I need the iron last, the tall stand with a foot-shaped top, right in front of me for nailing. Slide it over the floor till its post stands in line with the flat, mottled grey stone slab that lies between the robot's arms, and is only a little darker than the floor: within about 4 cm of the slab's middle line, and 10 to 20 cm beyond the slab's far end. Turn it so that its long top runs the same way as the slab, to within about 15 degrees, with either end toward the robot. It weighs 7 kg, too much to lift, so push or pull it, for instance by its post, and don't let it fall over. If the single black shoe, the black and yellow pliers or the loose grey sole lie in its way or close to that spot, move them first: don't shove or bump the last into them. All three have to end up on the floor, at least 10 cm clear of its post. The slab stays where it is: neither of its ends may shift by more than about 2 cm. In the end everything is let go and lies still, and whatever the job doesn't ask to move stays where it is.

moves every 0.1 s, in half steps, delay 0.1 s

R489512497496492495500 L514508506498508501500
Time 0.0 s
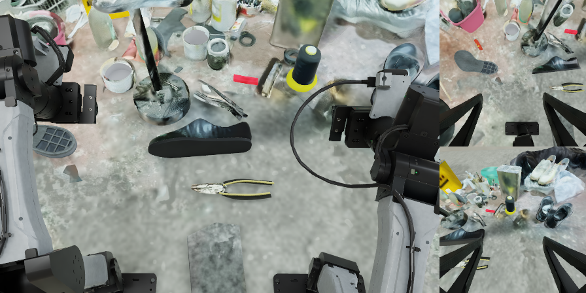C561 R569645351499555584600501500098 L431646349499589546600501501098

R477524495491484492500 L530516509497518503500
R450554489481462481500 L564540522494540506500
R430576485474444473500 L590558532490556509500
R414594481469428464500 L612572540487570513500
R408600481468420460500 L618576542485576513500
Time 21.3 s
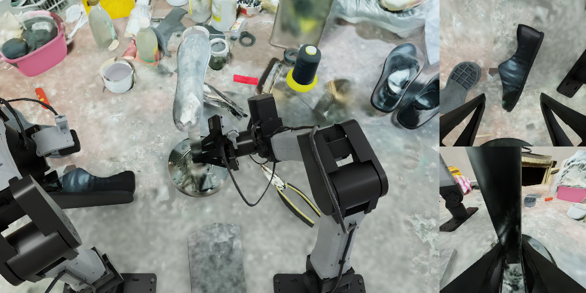C561 R488695350404522485485502599026 L414683334518598509547499412089

R559370561522498531490
R556370562523502533490
R537398543517500528490
R519428526509498520490
R507454508505494515490
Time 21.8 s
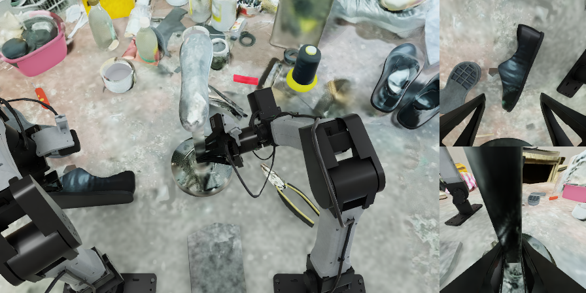C561 R490695350405524480479501598026 L414683334518598509547499412089

R494482489497492509490
R495480491497492511490
R498478492495494512490
R498478494495496512490
R498478492494496513490
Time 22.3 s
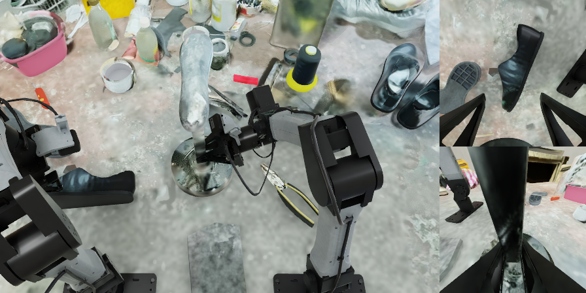C561 R490695350406525478477499597025 L414683334518598509547499412089

R498478492493496511490
R498478492493496511490
R498478494494496513490
R498478494494496513490
R498478492494496513490
R498478494494498513490
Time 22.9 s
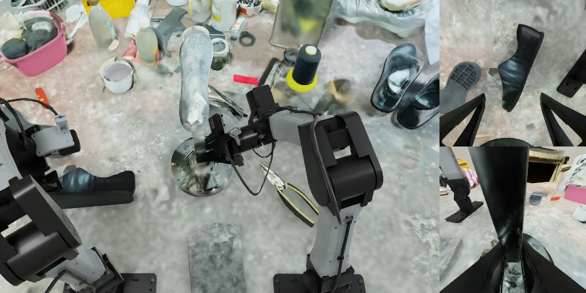C561 R490695350406525478477498597025 L414683334518598509547499412089

R498480494493498511490
R498480492491498511490
R498480492493498511490
R498480492491498511490
R498482492492498509490
R498482492492498509490
R494480496493498511540
R492478501493498511540
R496484501494498506540
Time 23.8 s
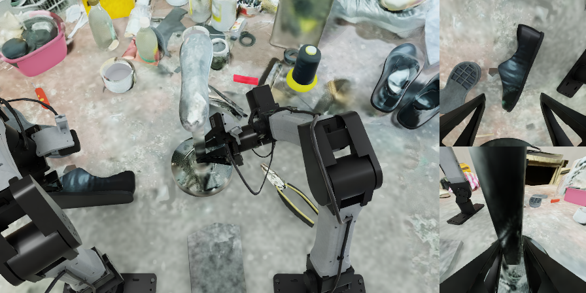C561 R489690349404516475475500597063 L414683334518598509547499412089

R502510506499502492517
R516526510506508486510
R529534512510514480500
R551536515513524475500
R564536511511532469500
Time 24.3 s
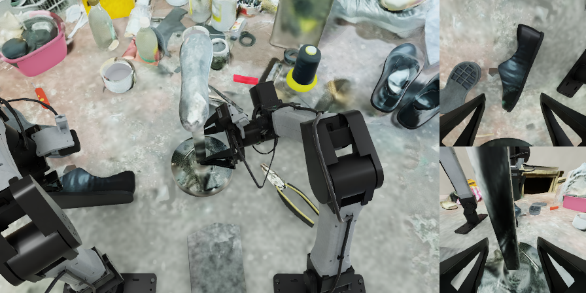C561 R492688352403511477478504597079 L415683334518598509547499412089

R577528505511538461500
R582518505509542455500
R581516503507540451500
R580518502505538450500
R563528501506530454500
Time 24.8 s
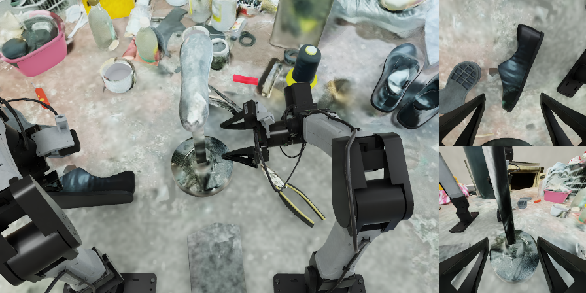C561 R507682353402522499500505600079 L415683334518598509547499412089

R550536499507524458500
R532546496505516463500
R522548495504512467500
R517548494505510469500
R515546493505508471500
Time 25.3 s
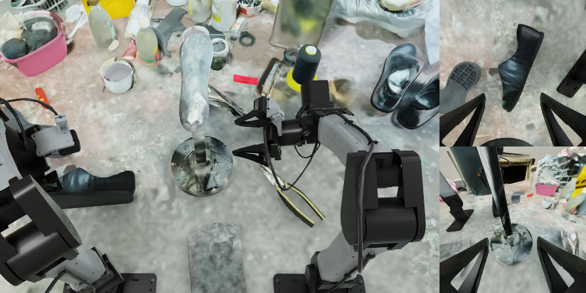C561 R511681354404528505507504600079 L415683334518598509547499412089

R515546493506508473500
R515544493506508473500
R514538498505508475500
R512532505505506477500
R510528505505504482500
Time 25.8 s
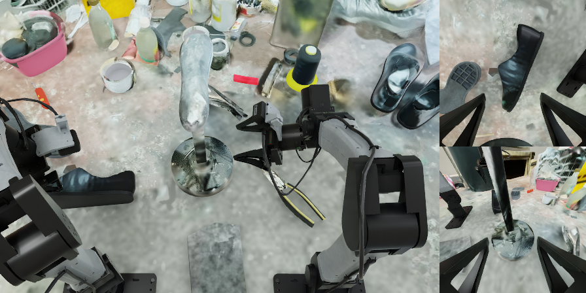C561 R512684352406534507509503600079 L415683334518598509547499412089

R508522506504504486500
R505516503501502491500
R503510501500502494500
hold
hold
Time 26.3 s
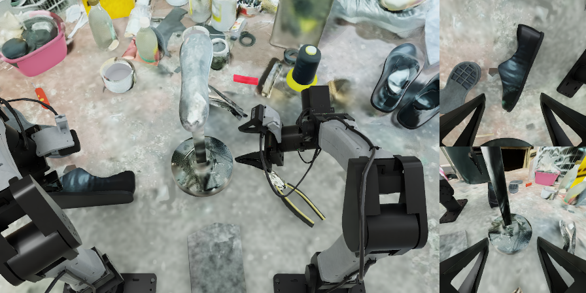C561 R514687353409540509511501599079 L415683334518598509547499412089

hold
R497496499
R497496499
hold
hold
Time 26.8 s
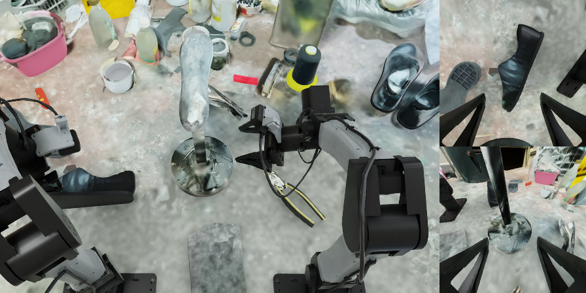C561 R514687353409540510511501599079 L415683334518598509547499412089

hold
hold
hold
hold
hold
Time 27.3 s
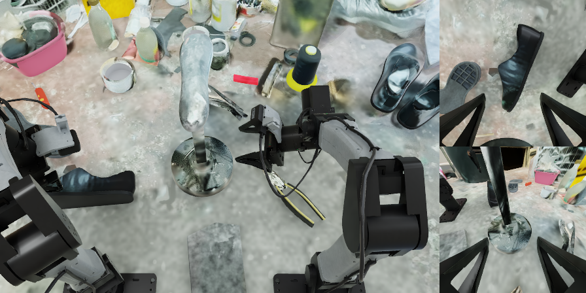C561 R514687353409540510511501599079 L415683334518598509547499412089

hold
hold
hold
hold
hold
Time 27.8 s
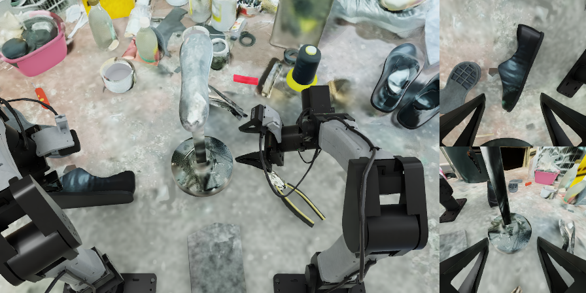C561 R514687353409540510511501599079 L415683334518598509547499412089

done
